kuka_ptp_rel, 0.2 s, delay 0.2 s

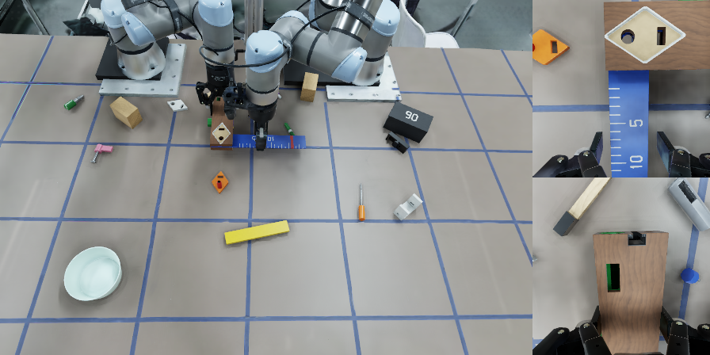R joints 125 -93 146 -152 -96 -145, 226 -86 50, 18 0 -98, 0 100 0, 63. L joints -121 -102 -124 -44 90 60, 325 24 55, 0 1 -100, -100 0 0, 64. Camera 891 -2 803, -51 5 -86, 1 100 5

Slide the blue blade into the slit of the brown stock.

R: GRIP(23.6)
L: PTP_REL {A1 -0.04, A2 2.99, A3 2.14, A4 -5.15, A5 0.01, A6 -0.03}
L: GRIP(87.6)
